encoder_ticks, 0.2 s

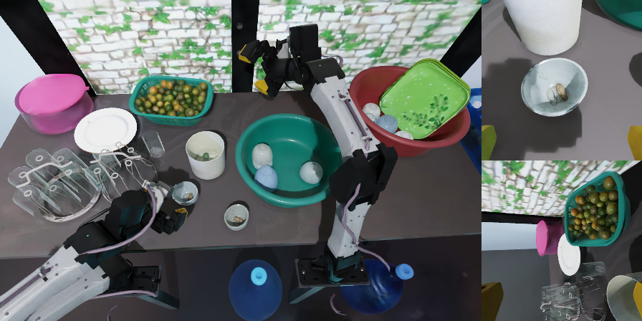R joints 15 110 120 -41 -33 59, 482 -86 362, 56 72 -42, -8 -46 -88, 94. L joints -42 31 22 -29 -7 -4, 188 170 128, 67 -42 -61, -56 -83 -3, 93. Camera -147 -27 854, 55 -3 -84, -4 -100 0
2219,3299,3418,1581,1673,2724,94,1572,2398,2297,1717,1967,2005,93

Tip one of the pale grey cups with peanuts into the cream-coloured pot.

2219,3299,3418,1581,1673,2724,94,1621,2378,2251,1741,2007,2033,94
